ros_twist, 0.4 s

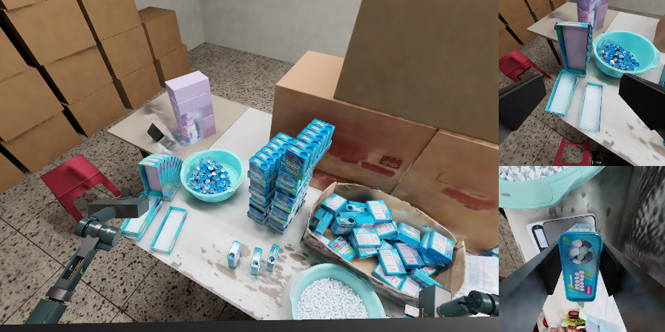R 229 -518 143, 0 4 -100, 86 -50 -3, 34. L 604 413 319, 75 1 -66, -1 -100 -3, 80. Base. Camera 106 -1 1047, 67 -1 -75, -1 -100 0

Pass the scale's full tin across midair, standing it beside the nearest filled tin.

right_twist: {linear: {x: 0.012, y: 0.010, z: 0.210}, angular: {x: 0.30, y: 0.09, z: -0.89}}
right_gripper: {position: 0.030}
left_twist: {linear: {x: 0.000, y: 0.000, z: 0.000}, angular: {x: 0.00, y: 0.00, z: 0.00}}
left_gripper: {position: 0.080}
cmd_vel: {linear: {x: 0.000, y: 0.000}, angular: {z: 0.000}}
